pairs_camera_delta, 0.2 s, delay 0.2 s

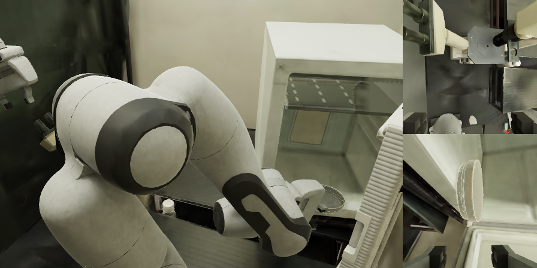R 292 210 812, 90 10 42, 27 -88 -39, 42. L -514 -89 902, 33 87 36, 89 -15 -44, 78. Camera 847, 0 -87 -49

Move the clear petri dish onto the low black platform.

R: position x=+8 y=-8 z=+21 rotation rx=+2.1 ry=-2.3 rz=-7.2 grip=+1 | L: position x=+0 y=+0 z=+0 rotation rx=-0.1 ry=+0.0 rz=-0.1 grip=+1
